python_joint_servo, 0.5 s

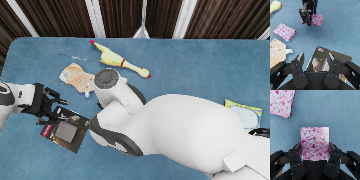R joints 16 26 19 -125 -14 148 14, 447 74 52, -3 0 -100, -23 -97 1, 56. L joints -9 5 27 -143 -48 125 97, 424 272 133, 2 -60 -80, -100 -4 0, 52. Camera 232 -8 874, 36 1 -93, 4 -100 1
right.servo_j([0.283, 0.460, 0.330, -2.180, -0.249, 2.582, 0.244])
right.gripper.move(0.056)
left.servo_j([-0.156, 0.090, 0.467, -2.493, -0.832, 2.175, 1.690])
left.gripper.move(0.052)

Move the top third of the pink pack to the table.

right.servo_j([0.222, 0.260, 0.402, -2.496, -0.252, 2.726, 0.092])
right.gripper.move(0.016)
